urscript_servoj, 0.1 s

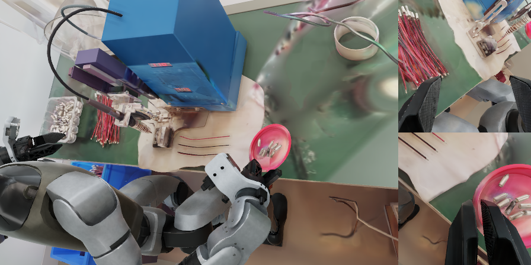R joints 40 -24 -47 -12 4 -10 68, 102 -316 73, 67 24 -70, 58 -76 29, 6. L joints 28 39 50 -45 -49 72 -67, 135 165 141, 42 -77 -48, -53 -64 56, 63. Camera -3 -550 722, 23 47 -85, 11 -88 -46
servoj([0.6963, -0.4215, -0.8268, -0.2139, 0.0717, -0.1685, 1.1810]) # right
rq_move(236) # right
servoj([0.4908, 0.6870, 0.8726, -0.7805, -0.8524, 1.2534, -1.1687]) # left
rq_move(61) # left

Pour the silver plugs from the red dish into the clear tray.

servoj([0.7064, -0.4315, -0.8123, -0.2020, 0.0887, -0.2429, 1.2316]) # right
rq_move(255) # right
servoj([0.4661, 0.6838, 0.7980, -0.7724, -0.9006, 1.2912, -1.1338]) # left
rq_move(62) # left
